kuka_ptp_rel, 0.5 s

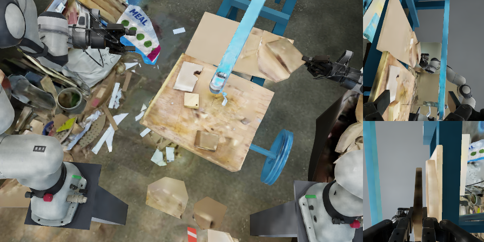R joints -24 63 -1 -97 87 89 -70, 612 -455 0, 38 93 -3, -1 -3 -100, 16. L joints 7 26 -3 -127 -87 101 62, 529 257 156, 13 -98 -16, 5 -16 99, 88. Camera -157 29 1057, 38 3 -92, 8 -100 1

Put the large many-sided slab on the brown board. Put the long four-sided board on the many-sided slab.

R: PTP_REL {A1 -0.04, A2 0.10, A3 -0.04, A4 0.08, A5 0.04, A6 0.01, A7 -0.18}
R: GRIP(0.5)
L: PTP_REL {A1 -0.12, A2 -0.02, A3 0.16, A4 0.09, A5 0.00, A6 -0.06, A7 -0.10}
L: GRIP(87.6)
